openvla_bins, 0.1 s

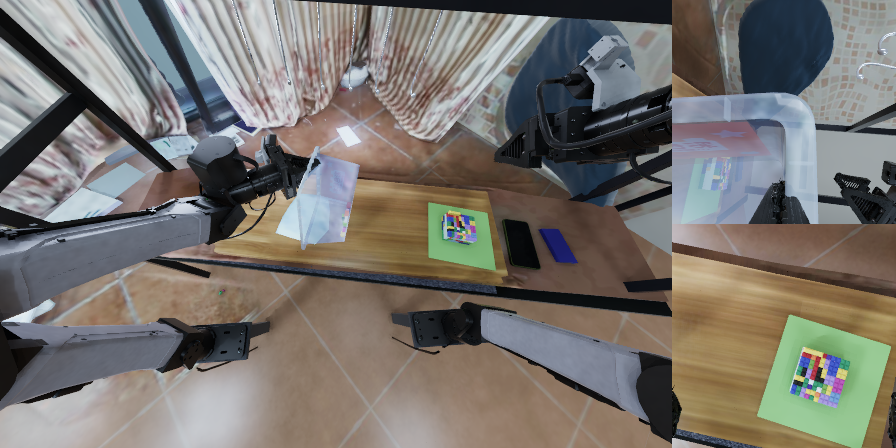R 328 -120 322, -7 -8 99, 100 -7 6, 94. L -48 -139 429, 85 -42 33, 11 -47 -87, 2. Camera 550, 2 -41 -91

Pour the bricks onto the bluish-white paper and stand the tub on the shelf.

128 128 128 128 128 128 255 128 128 128 128 127 128 0
